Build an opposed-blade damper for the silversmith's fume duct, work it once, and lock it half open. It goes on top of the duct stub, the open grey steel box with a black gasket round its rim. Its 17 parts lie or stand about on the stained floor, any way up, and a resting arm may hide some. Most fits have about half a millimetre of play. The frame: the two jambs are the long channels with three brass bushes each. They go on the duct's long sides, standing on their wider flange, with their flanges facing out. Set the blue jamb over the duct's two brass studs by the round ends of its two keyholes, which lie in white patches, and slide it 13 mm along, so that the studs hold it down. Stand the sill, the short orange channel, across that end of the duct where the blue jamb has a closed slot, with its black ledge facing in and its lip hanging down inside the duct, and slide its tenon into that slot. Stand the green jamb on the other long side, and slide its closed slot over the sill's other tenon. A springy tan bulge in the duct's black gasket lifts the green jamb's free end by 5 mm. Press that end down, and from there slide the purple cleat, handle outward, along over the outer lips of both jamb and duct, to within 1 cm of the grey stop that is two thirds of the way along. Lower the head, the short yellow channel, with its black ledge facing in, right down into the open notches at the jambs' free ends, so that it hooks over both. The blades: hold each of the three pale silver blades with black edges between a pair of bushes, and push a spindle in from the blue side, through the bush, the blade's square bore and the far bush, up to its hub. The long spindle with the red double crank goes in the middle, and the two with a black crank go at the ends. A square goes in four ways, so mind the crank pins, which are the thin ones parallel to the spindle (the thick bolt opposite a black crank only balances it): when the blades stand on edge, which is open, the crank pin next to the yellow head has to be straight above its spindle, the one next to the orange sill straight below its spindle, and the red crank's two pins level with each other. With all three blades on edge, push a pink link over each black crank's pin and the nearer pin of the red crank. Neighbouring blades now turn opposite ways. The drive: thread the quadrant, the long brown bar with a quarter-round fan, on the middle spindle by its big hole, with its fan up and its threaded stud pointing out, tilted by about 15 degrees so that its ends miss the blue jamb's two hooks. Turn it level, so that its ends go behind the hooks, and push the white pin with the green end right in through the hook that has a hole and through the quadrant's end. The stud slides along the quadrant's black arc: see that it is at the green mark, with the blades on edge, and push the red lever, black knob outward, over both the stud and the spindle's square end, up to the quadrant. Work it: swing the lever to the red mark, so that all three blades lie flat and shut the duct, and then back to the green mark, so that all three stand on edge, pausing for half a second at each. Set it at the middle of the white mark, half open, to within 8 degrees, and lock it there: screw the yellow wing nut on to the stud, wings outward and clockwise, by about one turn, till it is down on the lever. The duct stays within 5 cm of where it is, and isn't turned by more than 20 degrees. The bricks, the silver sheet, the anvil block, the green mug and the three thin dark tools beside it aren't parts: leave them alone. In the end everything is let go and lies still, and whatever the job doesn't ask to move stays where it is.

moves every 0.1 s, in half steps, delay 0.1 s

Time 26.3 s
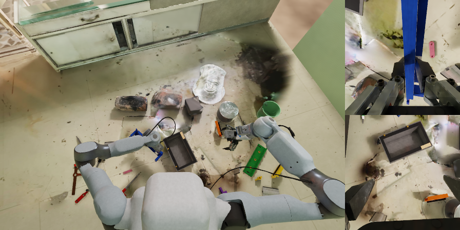C565 R581770332455589506495491599102e647673249 L472835348483596522427503432016e406730302

L565492465496518502490
L565492465496518502490e539494533
L565494463496518500490e541490535
L561494465496518502490
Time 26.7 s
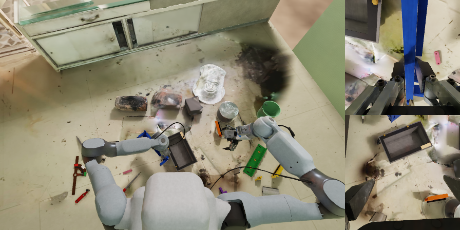C565 R581770332455589506495491599102e647673249 L484833342485596522419501441016e413731307

L561494463496518502490
L561496463496518502490
L558498465496516500490
L550500468496514500490e542488527
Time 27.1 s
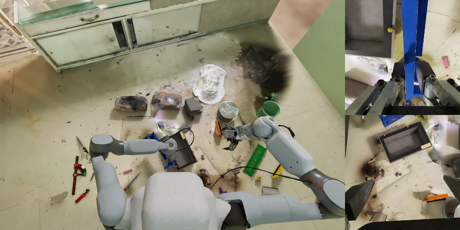C565 R581770332455589506495491599102e647673249 L497832337487597522413499451016e422730313

L544502473496514502490e542482529
L536500479498512502490
L533502479498510502490
L526504478496508502490
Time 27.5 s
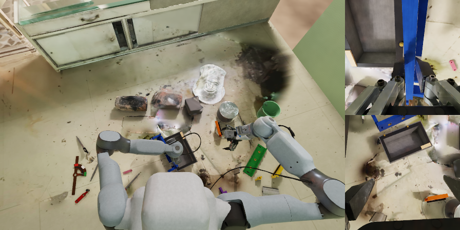C565 R581770332455589506495491599102e647673249 L504832332488597522409498458016e429728317

L527504482496508502490e531488516
L513504487e521484514
L511504491500504500490
L509506491500504500490
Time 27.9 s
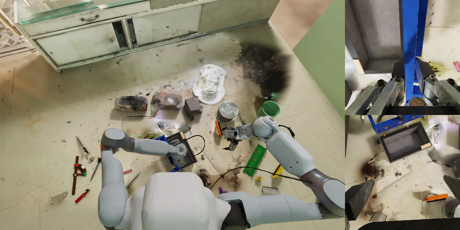C565 R581770332455589506495491599102e647673249 L508833331488597521408497462016e434728319

L513506487
L509510487
L507514489498502500490e517494507
L503512492e515492507
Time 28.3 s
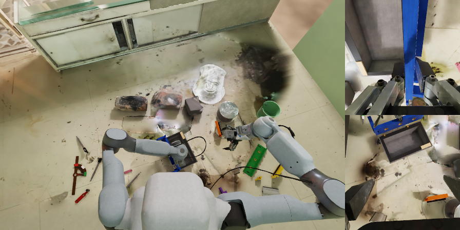C565 R581770332455589506495491599102e647673249 L511835329489597521407497463016e435728319

L500508496
L498512496
L500510494
L501506492
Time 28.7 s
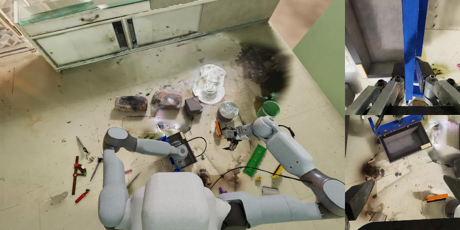C565 R581770332455589506495491599102e647673249 L510836330489597521407497464016e436727320

L502504494
L502502494
L500502494
L499502492
L499502492
L500502494
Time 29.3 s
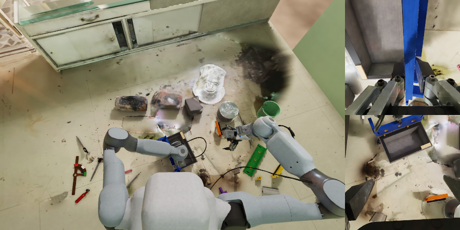C565 R581770332455589506495491599102e647673249 L511836329489597521407497464016e436727320

hold
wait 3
L500504500500498498490
L500506498502496494490
L500508500502496496490
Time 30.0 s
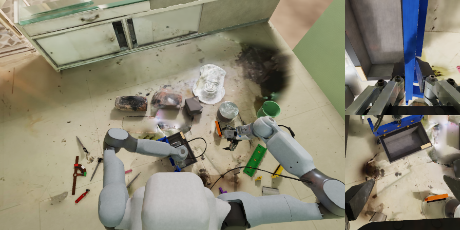C565 R581770332455589506495491599102e647673249 L511837328490597521407499463016e436728319

L498508500
L500510504
L500514504
L500512504
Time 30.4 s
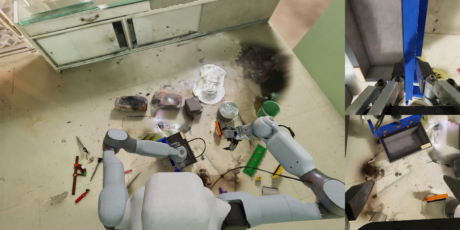C565 R581770332455589506495491599102e647673249 L510839328490597521408499462016e436729319

L500514502
L500500500
L500500500
hold
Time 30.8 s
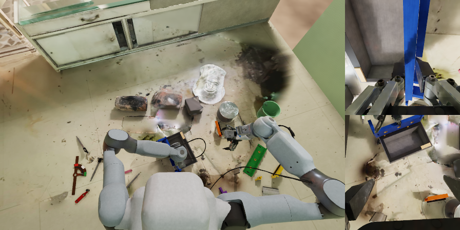C565 R581770332455589506495491599102e647673249 L511839328491597521407499462016e436729319

hold
hold
L498496500502500502490
L498492500506500502490
L500490502
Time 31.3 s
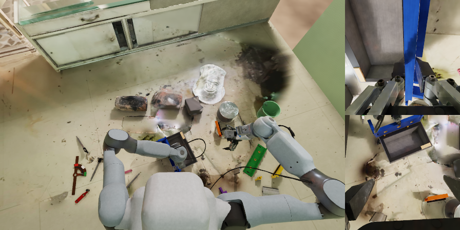C565 R581770332455589506495491599102e647673249 L510839328490597523408499462016e436729319

L500490504
L498494506
L498496504
hold
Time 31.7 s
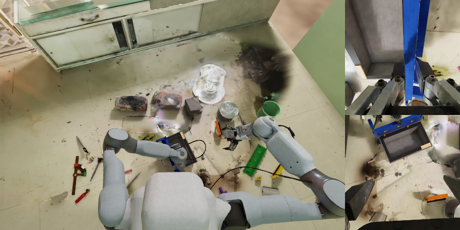C565 R581770332455589506495491599102e647673249 L510838329490597524407499462016e436728319

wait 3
L500498502496498498490
L500498502494496496490
L500502506
L500508502
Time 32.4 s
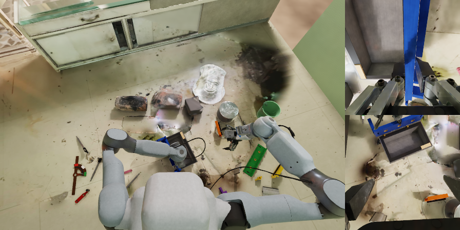C565 R581770332455589506495491599102e647673249 L510837329491597522408500461016e435728319

L502512498
L502516498
L502514498
L502514496
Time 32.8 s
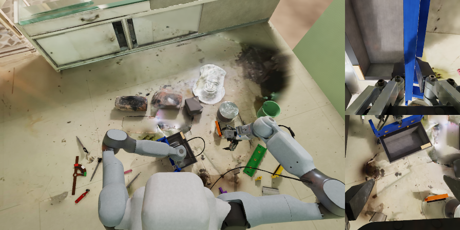C565 R581770332455589506495491599102e647673249 L510839329491597521408500460016e435729318

L502518498
L500500500
L500500500
hold
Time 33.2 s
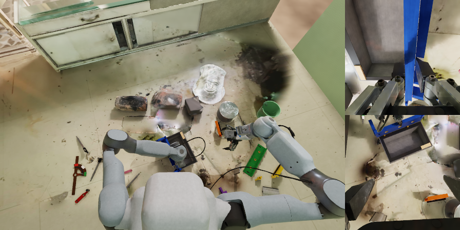C565 R581770332455589506495491599102e647673249 L511839330491597522408500461016e435730318

hold
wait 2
L500496498
L500492500
L500492494
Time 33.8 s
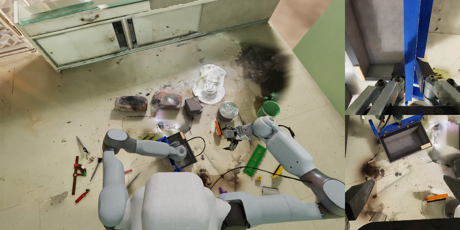C565 R581770332455589506495491599101e647673249 L511839329491597521408500461016e435729318

L499494490
L499496490
L500498494
hold
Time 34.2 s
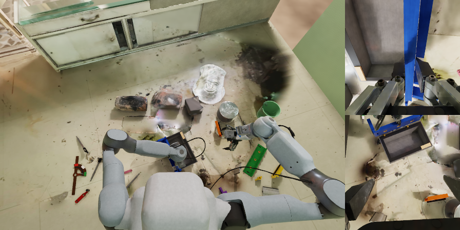C565 R581770332455589506495491599101e647673249 L511838328491597521408500461016e435729318

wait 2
L498498502
L498494504498500498490
L498498504
L500504504
L504510502
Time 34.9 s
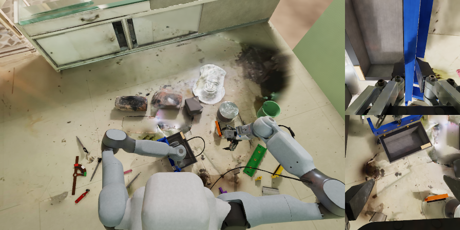C565 R581770332455589506495491599101e647673249 L510838329492598520408500461016e434729318

L502514500
L502514500
L502514500
L504514500
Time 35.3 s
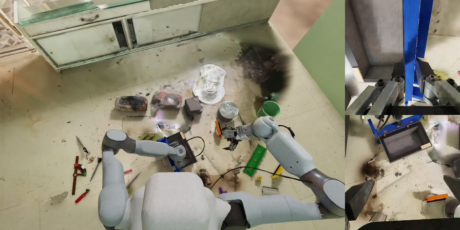C565 R581770332455589506495491599101e647673249 L510840329492598520408500460016e434730318

L504512500
L506508500
L506504500
L506502500
